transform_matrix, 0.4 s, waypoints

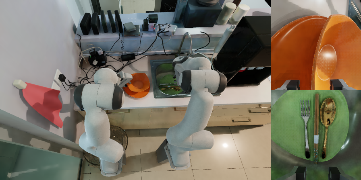R 561 -345 3, 5 43 -90, -100 6 -3, 28. L 513 83 62, 7 -68 -73, 8 -73 68, 36. Camera -143 48 1095, 50 -2 -87, -9 -100 -2
right matrix: -0.040 -0.998 0.047 0.561 -0.902 0.056 0.427 -0.345 -0.429 -0.025 -0.903 0.003; gripper: 0.028
left matrix: 0.994 0.082 0.066 0.513 0.105 -0.725 -0.680 0.083 -0.008 0.684 -0.730 0.062; gripper: 0.036

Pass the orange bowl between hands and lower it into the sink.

right matrix: -0.043 -0.999 0.014 0.539 -0.911 0.045 0.410 -0.348 -0.410 0.005 -0.912 0.028
left matrix: 0.994 0.078 0.075 0.515 0.108 -0.742 -0.661 0.079 0.005 0.665 -0.746 0.056
